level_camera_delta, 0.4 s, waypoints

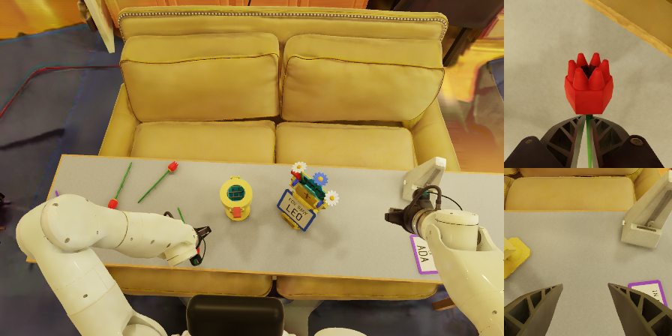R 414 981 360, 3 87 50, 100 0 -6, 44. L -216 1178 352, -6 95 31, -89 8 -44, 5. Camera 1450, -1 89 46, 100 1 0

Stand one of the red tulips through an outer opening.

R500500500500500500501 L539389558479460460495
